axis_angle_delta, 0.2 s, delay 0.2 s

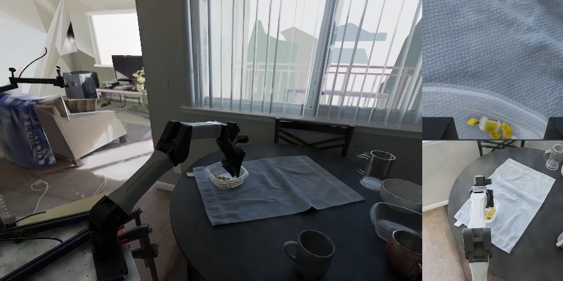R 563 132 38, 48 -14 -87, 21 -94 27, 26. Camera 7 -527 587, 50 77 -40, 84 -54 0

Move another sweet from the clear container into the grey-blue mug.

position: -0.4 -0.1 -1.5; rotation: -0.44 0.90 0.00 1.9; gripper: 2.6
